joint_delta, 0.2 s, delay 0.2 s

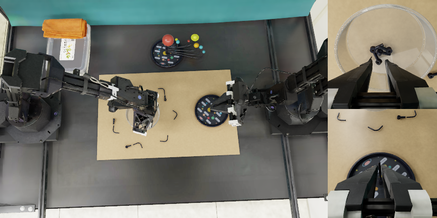R joints -2 0 79 -1 -49 1, 6 -178 53, 2 86 -51, 100 -3 -1, 1. L joints -3 22 16 0 51 -164, -20 57 22, -1 -1 -100, 95 -32 0, 17. Camera -303 -6 1066, 29 0 -96, -3 -100 -1

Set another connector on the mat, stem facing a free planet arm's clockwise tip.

R500500500500500500499 L500505498500501502501
